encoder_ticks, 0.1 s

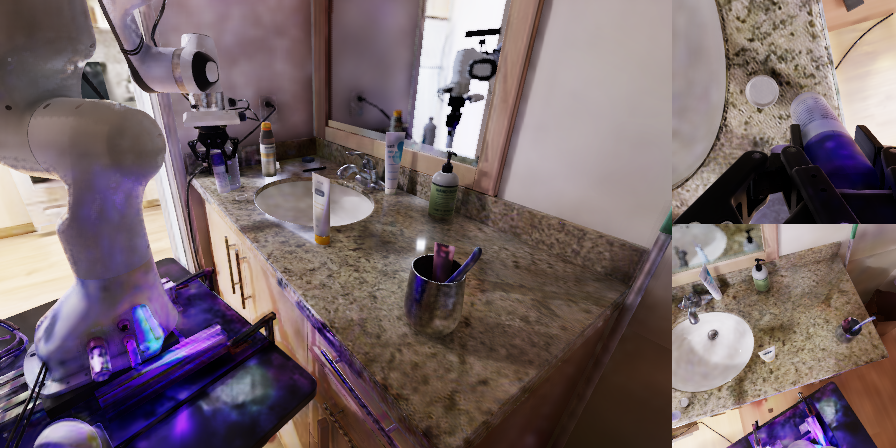R joints 28 1 14 -138 0 140 -19, 368 327 93, 1 0 -100, -88 48 -1, 43. Camera -87 -572 387, 66 61 -44, 68 -73 1
2366,2065,2205,475,2045,3646,1827,43

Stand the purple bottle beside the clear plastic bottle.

2366,2108,2205,490,2039,3668,1822,3
